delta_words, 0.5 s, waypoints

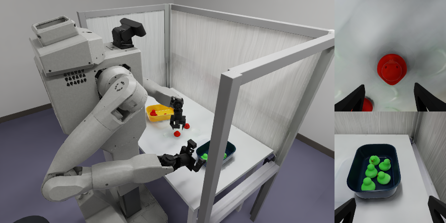R 161 780 729, 77 34 54, 58 -2 -81, 89. L 74 902 1108, 1 100 0, -99 1 13, 60. Camera 966, 0 56 83, 100 0 0

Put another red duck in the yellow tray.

R right 0 tipaway 0 L left 5 down 50 away 2 tipaway 0 open 1
